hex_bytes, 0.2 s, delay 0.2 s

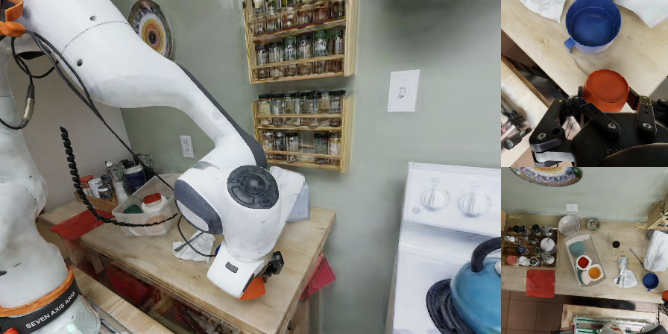R -48 444 434, -11 90 42, 98 2 21, 70. Camera 508, -3 35 94, 100 10 0

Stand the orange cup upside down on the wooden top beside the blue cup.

7F280280C7FE9C4807A89
